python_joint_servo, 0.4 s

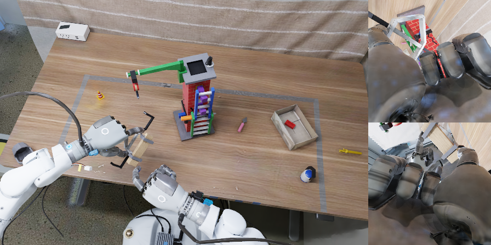R joints -79 -46 -22 -148 -111 15 -11, 321 80 251, 82 39 -42, -3 -71 -71, 42, tips -53 -136 235, -50 -188 235, -20 -143 134, 1 -143 131, 21 -149 124. L joints 83 51 -19 -132 42 -26 -18, 423 156 222, 39 -16 -91, 79 -44 42, 68, tips -73 127 220, -76 212 220, -32 149 122, -11 151 120, 9 156 112. Camera 32 -62 1116, 47 6 -88, 12 -99 0
right.servo_j([-1.382, -0.803, -0.380, -2.580, -1.937, 0.254, -0.200])
right.gripper.move(0.042)
right.move_thumb(-0.053, -0.136, 0.235)
right.move_index(-0.050, -0.188, 0.235)
right.move_middle(-0.020, -0.143, 0.134)
right.move_ring(0.001, -0.143, 0.131)
right.move_little(0.021, -0.149, 0.124)
left.servo_j([1.457, 0.895, -0.340, -2.311, 0.736, -0.455, -0.309])
left.gripper.move(0.068)
left.move_thumb(-0.073, 0.127, 0.220)
left.move_index(-0.076, 0.212, 0.220)
left.move_middle(-0.032, 0.149, 0.122)
left.move_ring(-0.011, 0.151, 0.120)
left.move_little(0.009, 0.156, 0.112)

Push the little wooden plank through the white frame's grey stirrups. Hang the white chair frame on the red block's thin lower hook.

right.servo_j([-1.361, -0.916, -0.154, -2.608, -1.678, 0.362, -0.094])
right.gripper.move(0.038)
right.move_thumb(-0.053, -0.137, 0.235)
right.move_index(-0.049, -0.187, 0.235)
right.move_middle(-0.020, -0.142, 0.135)
left.servo_j([1.462, 0.883, -0.324, -2.386, 0.912, -0.422, -0.279])
left.gripper.move(0.025)
left.move_index(-0.075, 0.212, 0.220)
